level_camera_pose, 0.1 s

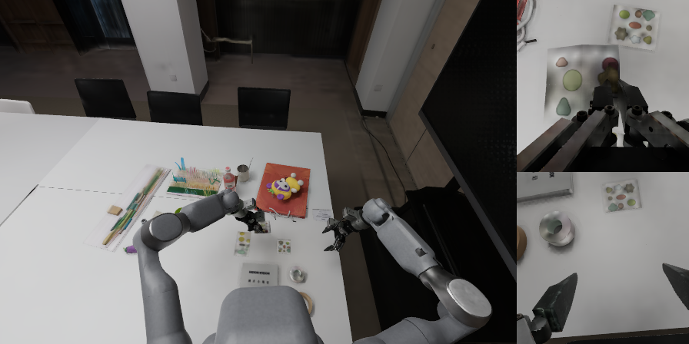R 297 1025 546, -50 87 4, 9 0 100, 88. L 17 1073 626, 50 87 3, 5 1 -100, 8. Camera 1161, 0 72 69, 100 0 0
R574756386450587504509500600088 L504768407550587503505501400008

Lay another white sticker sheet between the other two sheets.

L505774400549587496492500400000
